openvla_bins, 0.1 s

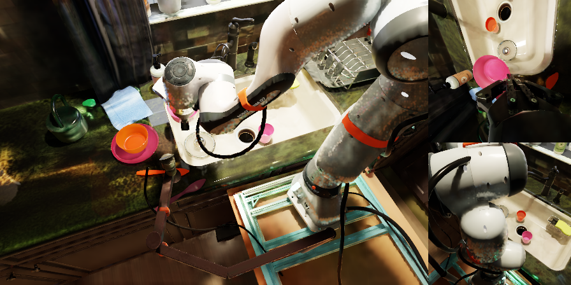R -107 -85 879, -9 21 97, 12 97 -20, 4. Camera 825, 0 -54 -84

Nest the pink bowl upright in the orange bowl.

121 130 126 128 126 125 0
